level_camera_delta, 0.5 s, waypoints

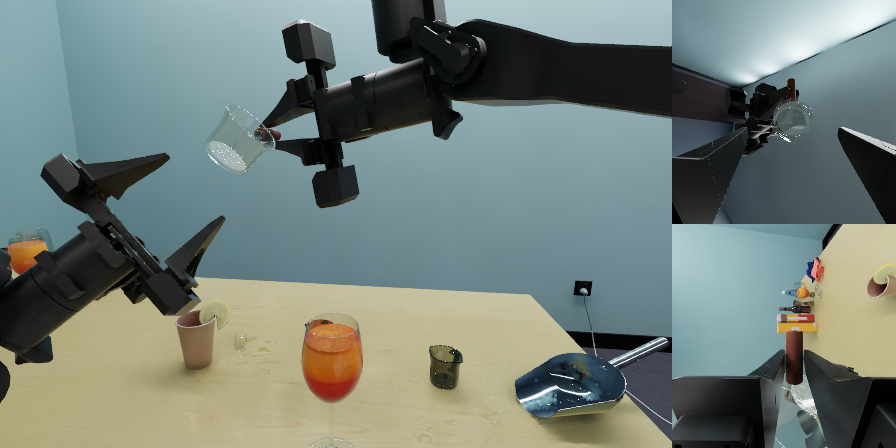R -77 -17 439, -87 19 46, 19 98 -6, 14. L -156 45 377, 71 -57 42, -68 -71 20, 86. Camera 413, 0 20 98, 100 0 0

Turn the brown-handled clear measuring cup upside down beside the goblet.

R501501500500501499486 L546453521500500500501
